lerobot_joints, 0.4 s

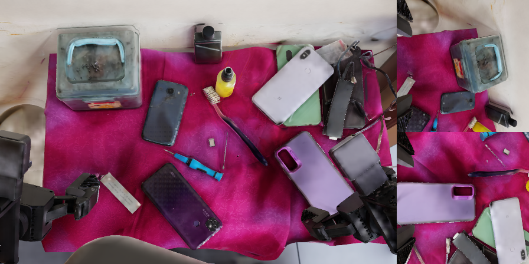R joints 10 -49 18 -133 -48 73 -11, 269 -210 64, 28 22 -93, 63 -78 0, 82. L joints 36 13 10 -158 26 81 7, 269 230 158, 57 -9 -82, -15 -99 0, 82. Camera 157 7 912, 23 2 -97, 7 -100 0
{"right_j1.pos": 10.3, "right_j2.pos": -49.3, "right_j3.pos": 18.4, "right_j4.pos": -133.2, "right_j5.pos": -47.9, "right_j6.pos": 73.1, "right_j7.pos": -10.8, "right_grip.pos": 100, "left_j1.pos": 35.7, "left_j2.pos": 13.2, "left_j3.pos": 9.8, "left_j4.pos": -157.8, "left_j5.pos": 25.7, "left_j6.pos": 80.8, "left_j7.pos": 7.4, "left_grip.pos": 100}

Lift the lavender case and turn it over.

{"right_j1.pos": 10.2, "right_j2.pos": -51.6, "right_j3.pos": 17.6, "right_j4.pos": -132.0, "right_j5.pos": -49.7, "right_j6.pos": 71.4, "right_j7.pos": -9.9, "right_grip.pos": 100, "left_j1.pos": 35.7, "left_j2.pos": 13.2, "left_j3.pos": 9.8, "left_j4.pos": -157.8, "left_j5.pos": 25.7, "left_j6.pos": 80.8, "left_j7.pos": 7.4, "left_grip.pos": 100}
